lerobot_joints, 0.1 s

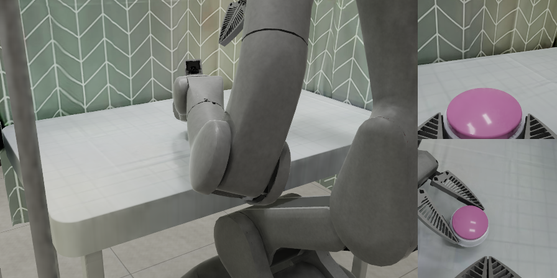R joints 54 -55 -123 -114 57 -29 44, 507 -50 238, 13 49 -86, 98 7 19, 0. L joints 100 27 8 -136 -21 31 -5, 484 54 76, 80 -49 -35, -50 -86 6, 79. Camera -476 648 427, 78 -52 -36, -55 -83 1
{"right_j1.pos": 53.8, "right_j2.pos": -54.8, "right_j3.pos": -122.9, "right_j4.pos": -113.7, "right_j5.pos": 57.0, "right_j6.pos": -29.2, "right_j7.pos": 44.2, "right_grip.pos": 0, "left_j1.pos": 99.7, "left_j2.pos": 27.2, "left_j3.pos": 8.3, "left_j4.pos": -135.7, "left_j5.pos": -20.8, "left_j6.pos": 30.6, "left_j7.pos": -4.9, "left_grip.pos": 66}

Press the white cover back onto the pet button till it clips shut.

{"right_j1.pos": 53.8, "right_j2.pos": -54.8, "right_j3.pos": -122.9, "right_j4.pos": -113.7, "right_j5.pos": 57.0, "right_j6.pos": -29.2, "right_j7.pos": 44.2, "right_grip.pos": 0, "left_j1.pos": 98.9, "left_j2.pos": 28.2, "left_j3.pos": 10.6, "left_j4.pos": -133.1, "left_j5.pos": -17.7, "left_j6.pos": 28.9, "left_j7.pos": -4.0, "left_grip.pos": 33}
